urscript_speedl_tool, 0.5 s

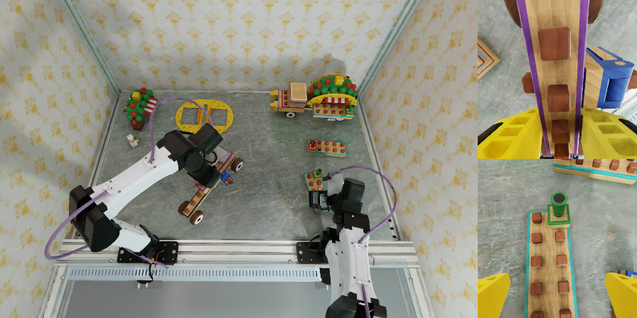R 321 889 364, -5 74 67, 100 -2 9, 90. L -91 772 367, 20 97 13, 77 -8 -63, 31. Camera 954, 1 87 49, 100 -1 0

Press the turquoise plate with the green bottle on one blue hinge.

speedl(in_tool([0.000, 0.001, 0.012, 0.00, 0.00, 0.00]), a=5) # right
rq_move(11) # right
speedl(in_tool([0.000, 0.000, 0.000, 0.00, 0.00, 0.00]), a=5) # left
rq_move(255) # left
